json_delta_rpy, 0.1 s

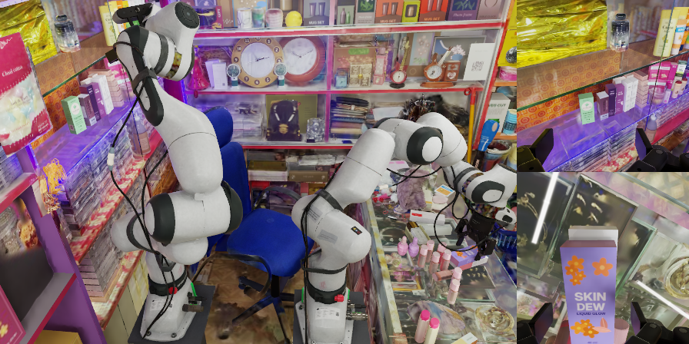R 289 -778 55, -10 19 -98, -90 -44 1, 84. L 270 367 802, 51 76 -40, 83 -56 0, 89. Camera -889 -178 1111, 85 11 -52, 10 -99 -5

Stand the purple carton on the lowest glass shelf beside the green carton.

{}
